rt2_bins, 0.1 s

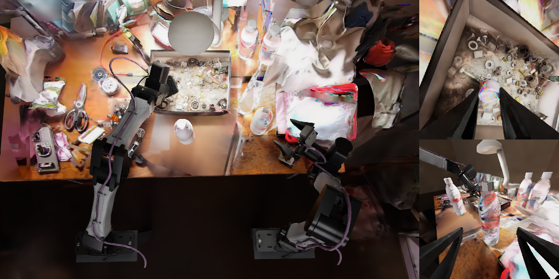R 355 -310 155, 64 76 -11, 76 -65 -2, 89. L 567 92 57, 49 -18 -85, 26 -90 34, 32. Camera 83 -57 1254, 22 0 -97, -2 -100 0

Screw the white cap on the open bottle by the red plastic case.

0 128 128 128 128 128 128 0 128 128 128 128 128 128 255
